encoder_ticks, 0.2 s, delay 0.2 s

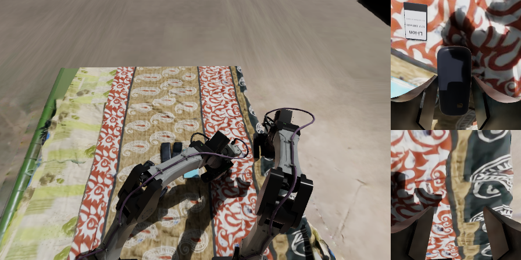R joints -21 107 92 -55 -4 -15, 371 -371 134, 33 -6 -94, -10 -99 3, 70. L joints -47 132 111 -40 8 13, 352 -169 62, 22 -44 -87, -89 -46 1, 47. Camera -59 -61 881, 62 -2 -79, -2 -100 1
1807,3263,3090,1417,2008,1876,70,1514,3550,3306,1591,2141,2201,47

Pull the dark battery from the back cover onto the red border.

1726,3244,3118,1355,1955,1791,70,1482,3729,3516,1544,2097,2150,3
